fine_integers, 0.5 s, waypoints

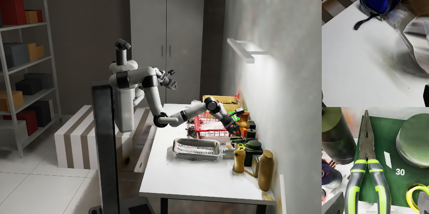R 594 -416 164, 66 -23 -72, -32 -95 1, 64. L 503 344 230, 70 25 -67, 33 -95 0, 89. Base. Camera -345 -1672 866, 33 88 -34, 94 -35 0
59390,-41571,16408,27623,-4406,11171,6430,50310,34360,22958,-27115,-4542,-12106,8947,0,0,0

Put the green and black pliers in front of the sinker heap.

61764,-41040,14470,27863,-4129,11141,6570,50314,34363,22962,-27117,-4541,-12114,8949,-9,4,-6
